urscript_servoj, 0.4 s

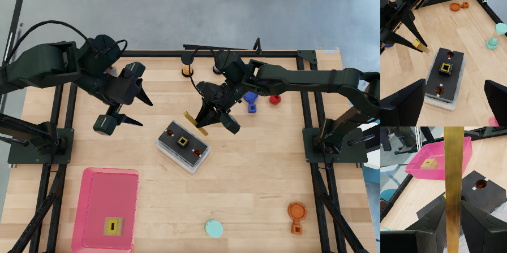R joints -20 93 61 -9 -50 -12, 26 -31 187, -53 73 -43, 84 40 -36, 12. L joints 17 77 85 -58 27 28, 15 113 300, -27 -66 -70, -93 38 0, 55. Camera -226 -8 932, 31 0 -95, 0 -100 -1
servoj([-0.3429, 1.6272, 1.0703, -0.1560, -0.8694, -0.2090]) # right
rq_move(217) # right
servoj([0.2947, 1.3472, 1.4839, -1.0117, 0.4643, 0.4858]) # left
rq_move(80) # left

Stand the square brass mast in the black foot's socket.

servoj([-0.3423, 1.6073, 1.0495, -0.0813, -0.9381, -0.2804]) # right
rq_move(255) # right
rq_move(78) # left
